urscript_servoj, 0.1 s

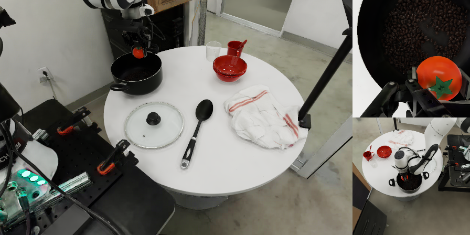R joints 24 49 -3 -97 2 143 3, 604 245 146, -1 -1 -100, -31 95 0, 55. Camera 66 -430 648, 49 43 -76, 62 -78 -4
servoj([0.4245, 0.8481, -0.0452, -1.6954, 0.0434, 2.4907, 0.0470])
rq_move(96)

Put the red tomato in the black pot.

servoj([0.4181, 1.0367, -0.0371, -1.5764, 0.0457, 2.5635, 0.0467])
rq_move(210)
